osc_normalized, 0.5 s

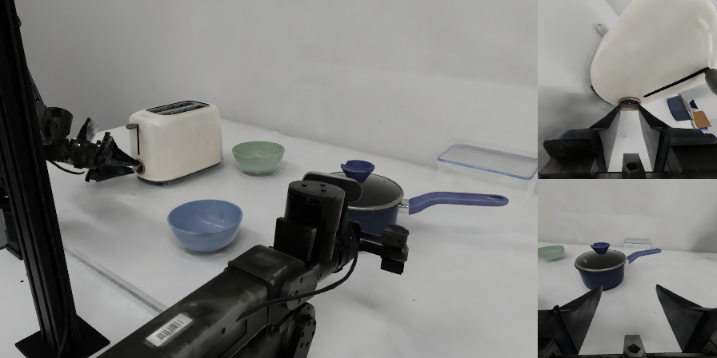R 241 -285 113, 98 9 -19, 10 -99 4, 88. L 267 333 49, 81 -43 -40, 0 -68 73, 30. Camera -300 -555 433, 71 59 -38, 64 -77 0

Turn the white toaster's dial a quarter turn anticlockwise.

[0.198, 0.164, 0.088, -0.011, 0.227, -0.018, -1.00, -0.038, 0.010, 0.021, 0.001, 0.010, 0.007, -0.76]
